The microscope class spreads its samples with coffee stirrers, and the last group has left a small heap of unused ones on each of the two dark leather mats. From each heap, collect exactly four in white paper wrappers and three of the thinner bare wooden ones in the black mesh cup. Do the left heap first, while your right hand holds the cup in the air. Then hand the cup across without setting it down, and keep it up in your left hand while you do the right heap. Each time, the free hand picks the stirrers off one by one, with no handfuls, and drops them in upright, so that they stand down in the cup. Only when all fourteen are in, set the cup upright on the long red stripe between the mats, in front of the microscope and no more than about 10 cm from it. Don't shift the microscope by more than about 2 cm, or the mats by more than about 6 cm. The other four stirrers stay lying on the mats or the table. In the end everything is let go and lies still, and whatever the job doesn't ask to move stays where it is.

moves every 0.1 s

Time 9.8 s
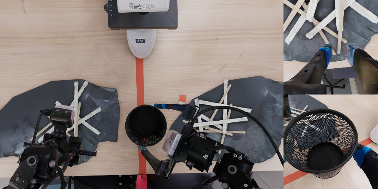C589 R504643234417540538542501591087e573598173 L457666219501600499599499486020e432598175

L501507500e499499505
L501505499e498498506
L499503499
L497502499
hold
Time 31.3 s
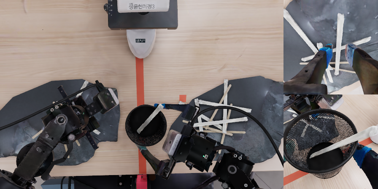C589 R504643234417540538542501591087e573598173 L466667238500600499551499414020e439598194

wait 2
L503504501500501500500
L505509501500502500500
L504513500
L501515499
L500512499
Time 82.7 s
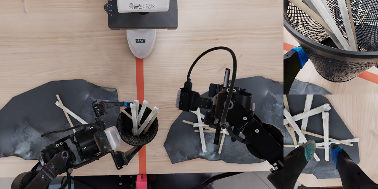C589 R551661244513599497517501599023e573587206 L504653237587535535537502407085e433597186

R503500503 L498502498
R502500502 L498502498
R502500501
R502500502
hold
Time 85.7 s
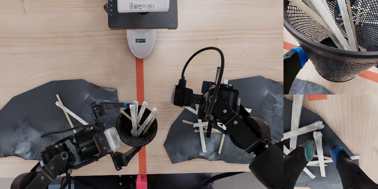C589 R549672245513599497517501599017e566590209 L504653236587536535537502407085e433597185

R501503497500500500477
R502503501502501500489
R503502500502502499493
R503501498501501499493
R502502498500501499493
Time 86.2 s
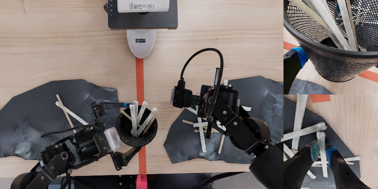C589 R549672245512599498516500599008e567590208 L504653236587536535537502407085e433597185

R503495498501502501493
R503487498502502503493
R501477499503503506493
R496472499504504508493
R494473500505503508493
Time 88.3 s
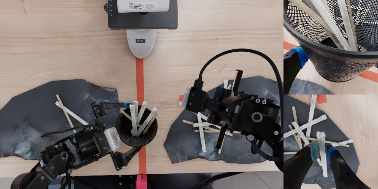C589 R546651245489599508529495596008e582581200 L504653236587536535537502407085e433597185

R475445504510509520500
R465443503511509522500
R461446502510509521500
R456449500509509521500
R455449501510509521500
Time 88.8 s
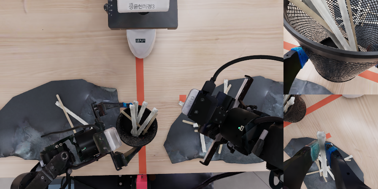C589 R527625245457586527547496588008e589576195 L504653236587536535537502407085e433597185

R453451499510509521500
R452453497510510521500
R451458493511511523500
R449462490512511525500
R458484485513510524500
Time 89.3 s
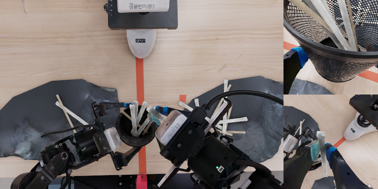C589 R505604244437556553565502576008e587580192 L504653236587536535537502407085e433597185

R465503481514509525500
R481530478507506517500
R492542481503504510500
R501541490501503503500
R501533492
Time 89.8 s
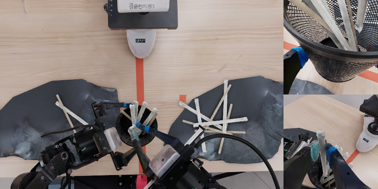C589 R498615237431534564570509571008e584588182 L504653236587536535537502407085e433597185

R501519496500501500514e495506491
R500513497500500500512e496505493
R500505500501500500507
R501502502
hold
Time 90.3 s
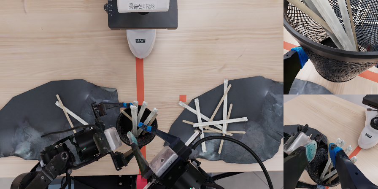C589 R498620235431535563570509571019e583589180 L504653236587536535537502407085e433597185

hold
hold
hold
hold
hold
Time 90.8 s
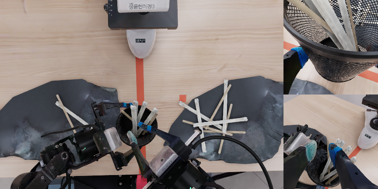C589 R498620235431534564570508571019e583589180 L504653236587536535537502407085e433597185

hold
R503500500495506501508
R505500499490512501508
R514503497482520503505
R522507497477526505500
R532515497476528505500
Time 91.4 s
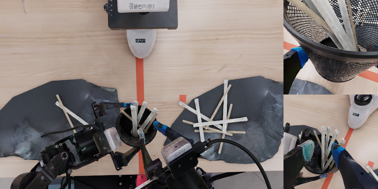C589 R506623236452551571588525541027e580592175 L504653236587536535537502407085e433597185

R536519497477527505500e489507472
R541524497477527503500e486508468
R544526497477528504500
R545529498478527504500
R548532498478527504500
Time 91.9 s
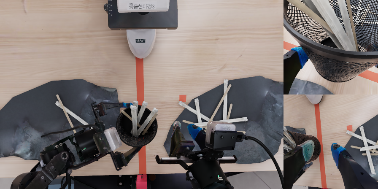C589 R526636236480576561592536486027e571597163 L504653236587536535537502407085e433597185

R549532499478527503500
R549532499478527502500e458519498
R547531499478528504500e459520511
R546529501479527504500
R545529502479526504500
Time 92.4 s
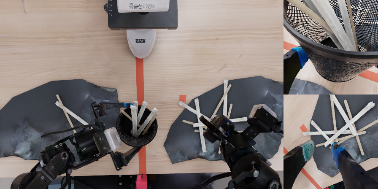C589 R550652234500595531573521436027e555604165 L504653236587536535537502407085e433597185

R544529502478527504500e480511544
R537526502481524504500e486507544
R529523503484520505500
R520521502488513504500
R514518502492509503500
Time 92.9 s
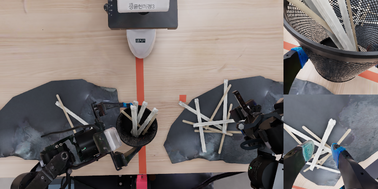C589 R565665234501600502547501412027e550606181 L504653236587536535537502407085e433597185

R508510501496504501500e495499515
R504502502e493500508
R498498504
R497498504
R499498504
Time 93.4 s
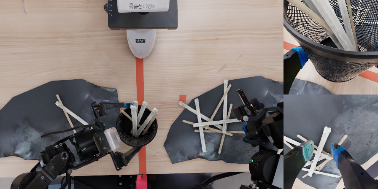C589 R568666235502600499545499411027e549606185 L504653236587536535537502407085e433597185

R499499503
R499499502
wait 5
R499505497
R498510494501500501500
R498515494
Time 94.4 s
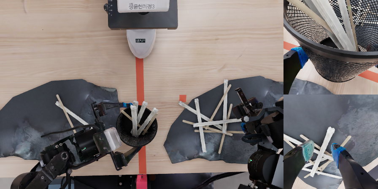C589 R567668235500600501545501411027e548606185 L504653236587536535537502407085e433597185

R500517494e490501503
R500513496e490500505
R499507500
R502502501501501499473
R502501500501500499473
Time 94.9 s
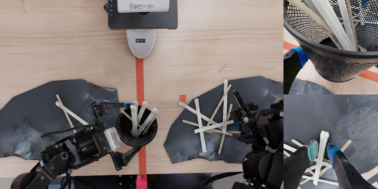C589 R566672234500600501545501411011e545606186 L504653236587536535537502407085e433597185

R501500499500500499486
R501500499500500499493
R501500499500500499493
R502500499500500499493
R502496500502498499493
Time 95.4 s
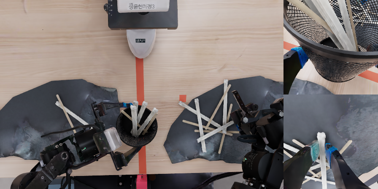C589 R567672234500600502545502411008e545606185 L504653236587536535537502407085e433597185

R502492500503497499493
R500485501506494499493
R498481502509491498493
R496479502510490497493
R493480502509491497493
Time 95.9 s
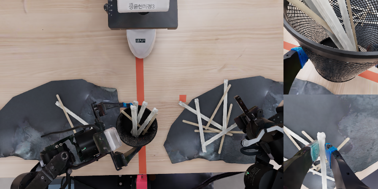C589 R567664235503599514555510417008e544607179 L504653236587536535537502407085e433597185

R493481503509492497493
R492483503508492498493
R495490502505495499493
R497496501e504500495
Re505500497
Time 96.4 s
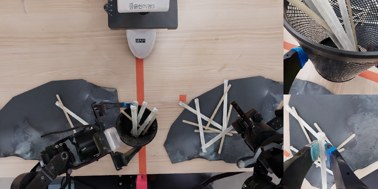C589 R564659236503597523562516423008e543607174 L504653236587536535537502407085e433597185

hold
hold
hold
hold
R498493502506494498507
R495485503512488497500
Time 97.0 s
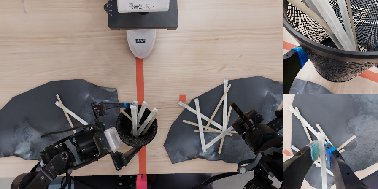C589 R564657237504596529567519428008e544607171 L504653236587536535537502407085e433597185

R485473506519483495500
R476465510523481493500e505492462
R468459514524481492500e509490463
R467457513523481490500
R462454515523482492500
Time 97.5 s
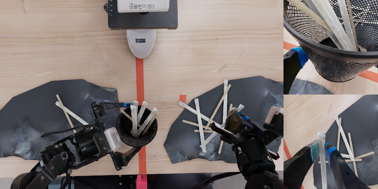C589 R552638243500576565587532463008e546603156 L504653236587536535537502407085e433597185

R461453515522483494500e512492483
R461453514521482495500e520493488
R461453512521481494500
R458454510521480495500
R458454509520480496500
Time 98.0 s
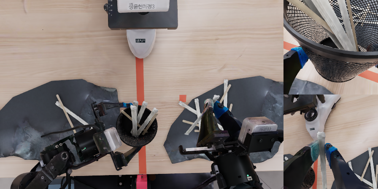C589 R532615249481548586595531504008e551601152 L504653236587536535537502407085e433597185

R457457505519478496500e519500507
R456459503520477497500e520501511
R452467497519474497500
R450476491517473498500
R453498484513474499500
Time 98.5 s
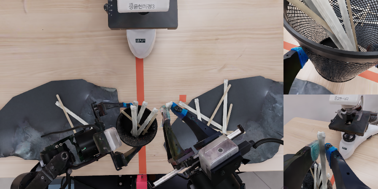C589 R509598247445521581584519552008e559600155 L504653236587536535537502407085e433597185

R457518479510476498500
R471537480504484497500
R482544481501490498500
R492540487499495499500
R496532491498497499500
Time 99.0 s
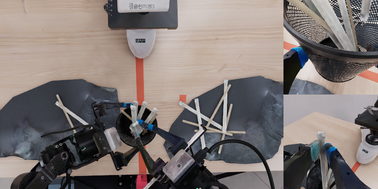C589 R498612239430514570571513569008e562599155 L504653236587536535537502407085e433597185

R499520495498499499514
R499515496499499499512
R499508498500499499507
R499506499
R500503499
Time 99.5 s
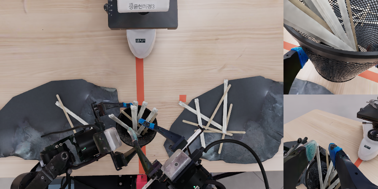C589 R498616238429515569571514569019e562599154 L504653236587536535537502407085e433597185

R500503499
R500503500
R500503500
hold
hold
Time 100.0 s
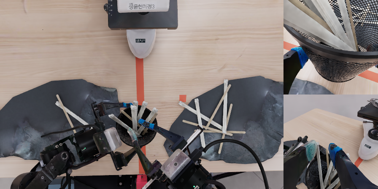C589 R498617237429516569570513570019e562599154 L504653236587536535537502407085e433597185

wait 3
R503500498493503496500
R507500496487505493500
R517503493479509490500
R527512490473511486500
R534520488472512486500
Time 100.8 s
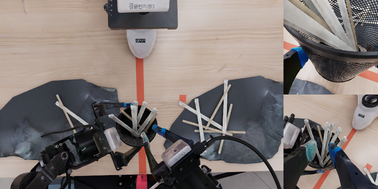C589 R506624233444553564581518556019e561598153 L504653236587536535537502407085e433597185

R536525488473511486500
R538532487473511486500
R538532489475511486500
R539535489475511486500
R540539488474511485500
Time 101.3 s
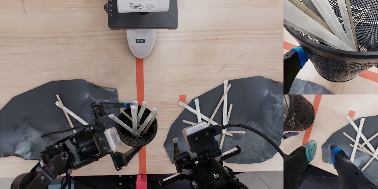C589 R526642225474589536594515532019e561600158 L504653236587536535537502407085e433597185

R540541488474511485500
R539543489474510486500
R532542491479508488500
R526540493483507490500e506502523
R514533493489505495500e506501517
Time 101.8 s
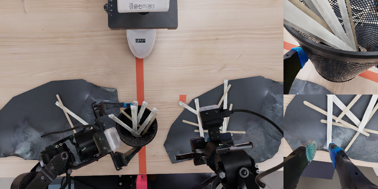C589 R542662220498600504599501515019e562603168 L504653236587536535537502407085e433597185

R509526497494502497500
R502514498497501499500
R499505500
R496500501
R496500501
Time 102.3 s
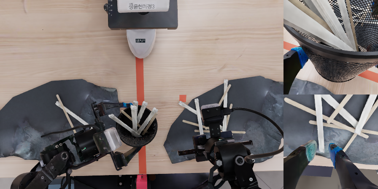C589 R545667220501600500599499514019e562603171 L504653236587536535537502407085e433597185

R496500501
R496500501
R497500501
hold
hold
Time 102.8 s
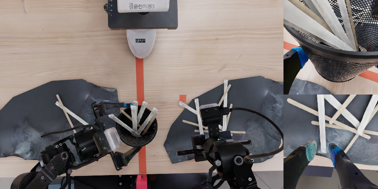C589 R544667220501600500599500514019e562603171 L504653236587536535537502407085e433597185

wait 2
R499504500
R499509499501500501500
R500512498
R500514497
R500511497
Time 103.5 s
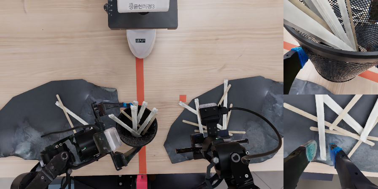C589 R544671220500600501599500513019e561604171 L504653236587536535537502407085e433597185

R499507497
R500502500500500500481
R500500500500499500481e505498502
R501500500500499500492e505498502
R501500500500500500493
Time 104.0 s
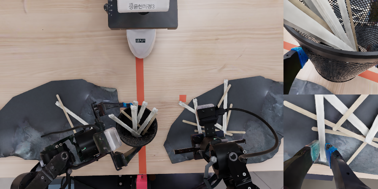C589 R543672220499600501599501514008e562603171 L504653236587536535537502407085e433597185

R502500500500500500493
R502500499500500500493
R502496500502500501493
R501491501504499502493
R498484501507498504493
R495480501510497506493
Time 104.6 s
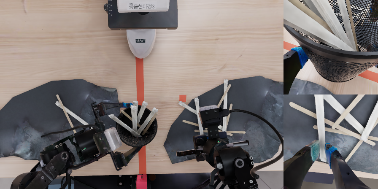C589 R543668221495600508599504515008e564602168 L504653236587536535537502407085e433597185

R495478501511497506493
R493478501510497506493
R492480501510497506493
R492481501509497505493
R495489499505498503493
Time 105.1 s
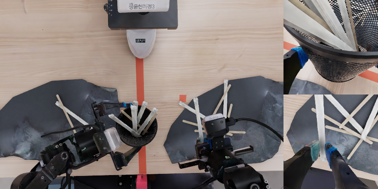C589 R540660222485596523597510520008e567599161 L504653236587536535537502407085e433597185

R497495500
hold
hold
hold
hold
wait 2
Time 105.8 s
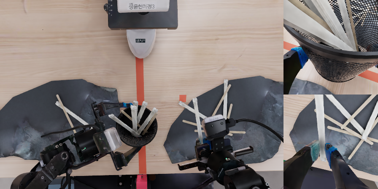C589 R539659222484596524597511521008e568598159 L504653236587536535537502407085e433597185

hold
R497489501506498503507
R494478503512496506500
R485467505518495509500
R477461507522495511500
R469457508523494512500
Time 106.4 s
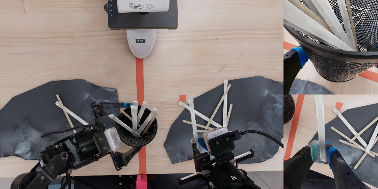C589 R532645225468582547593518532008e569593152 L504653236587536535537502407085e433597185

R468458508522494512500
R466459509522494512500
R465460508522494512500
R462464508522492513500
R462469508522491514500
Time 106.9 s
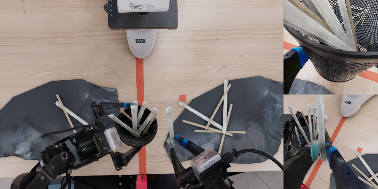C589 R515624230446548569583522551008e567591146 L504653236587536535537502407085e433597185

R464480507522492514500
R467491507521492513500
R470504506518493512500
R474512505516494510500
R482519502510496506500
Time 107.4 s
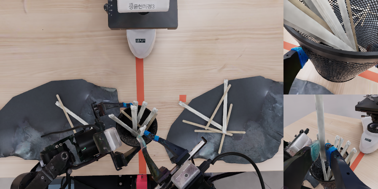C589 R500621233431510572572519567008e563596150 L504653236587536535537502407085e433597185

R487521501506497503500
R493516500503498501514
R495511500500499501512
R497505500500500500507
R497502500
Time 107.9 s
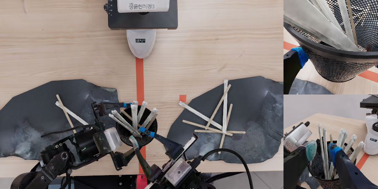C589 R498626232429505571570518569019e561599153 L504653236587536535537502407085e433597185

R498501501
R498501501
R498501501
hold
hold
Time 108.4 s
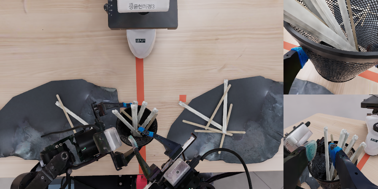C589 R497626233429505570570518569019e560598153 L504653236587536535537502407085e433597185

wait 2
R503499499493504499494
R506497498486508497494
R515494497477513496500
R522495499471517494500
R529498501470518493500
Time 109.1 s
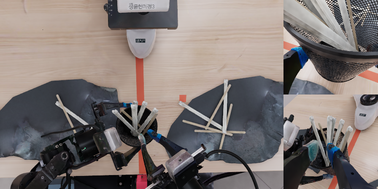C589 R504628232446539574584530545014e557596147 L504653236587536535537502407085e433597185

R532502503470518494500
R538509505470518493500
R539512508471518494500
R542516510472518494500
R542521510472517494500
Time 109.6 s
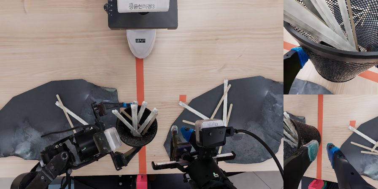C589 R523636233475582552596530500014e553602156 L504653236587536535537502407085e433597185

R544528509473518494500
R546533508473518494500e510509544
R547539506473518494500e511505542
R547541506475518494500
R538541503479516495500
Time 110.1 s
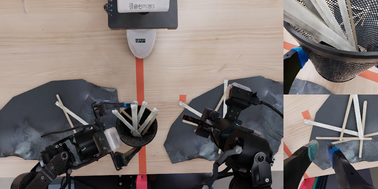C589 R543654237495599515592511462014e554606175 L504654236587536535537502407085e433597185

R532539501482514495500
R520532500488509497500
R513526500494506498500
R505515499497503500500
R501506499
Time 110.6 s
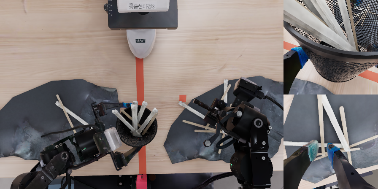C589 R551667237501600500587499451014e553606184 L504654236587536535537502407085e433597185

hold
hold
hold
hold
hold
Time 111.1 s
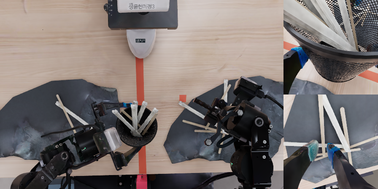C589 R551667237500600500587500451014e553606184 L504654236587536535537502407085e433597185

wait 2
R499502500
R499505499501499500500
R498508498
R499506498
R499506496
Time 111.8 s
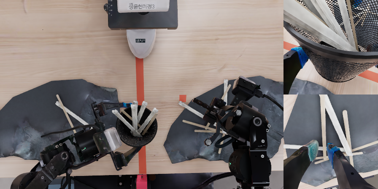C589 R551669238500600502587500451014e553606184 L504654236587536535537502407085e433597185

R500506498
R499504498
R499502498
hold
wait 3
R500503498
